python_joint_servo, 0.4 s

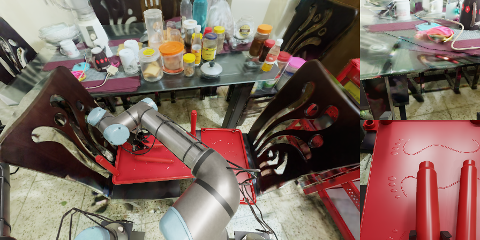R joints 138 -50 56 -78 -110 -46, 425 208 185, 7 -44 -89, -99 -13 -2, 27. L joints 139 -100 113 -150 -130 -148, 374 703 436, 85 1 -52, 0 -100 -2, 87. Camera 61 -20 909, 60 6 -80, 6 -100 -3
right.servo_j([2.411, -0.871, 0.969, -1.366, -1.925, -0.799])
right.gripper.move(0.027)
left.servo_j([2.433, -1.744, 1.964, -2.620, -2.273, -2.585])
left.gripper.move(0.087)

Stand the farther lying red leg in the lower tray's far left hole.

right.servo_j([2.328, -1.049, 1.157, -1.786, -1.616, -0.774])
right.gripper.move(0.000)
